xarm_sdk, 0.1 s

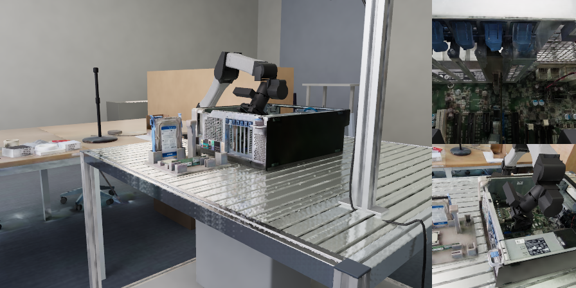R 431 154 80, 24 -50 -83, -86 -50 5, 34. Camera 1677 -135 283, -98 12 -18, 12 99 0
arm.set_servo_cartesian([430.9, 153.5, 79.9, 176.7, -33.3, -58.1])
arm.set_gripper_position(393)

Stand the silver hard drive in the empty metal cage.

arm.set_servo_cartesian([435.1, 160.4, 85.7, 178.2, -34.4, -58.4])
